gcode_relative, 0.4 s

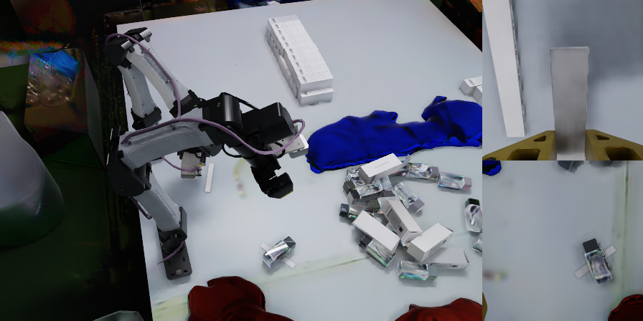R 276 -251 319, 48 0 -88, 3 -100 1, 94. L 123 23 60, -2 3 -100, -95 31 3, 15. Camera 38 -748 1086, 18 58 -80, 96 -29 0

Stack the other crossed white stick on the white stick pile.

T2 G91 G1 X4.5 Y-8.8 Z-6.0 A0.2 B0.1 C-1.0 S10.1
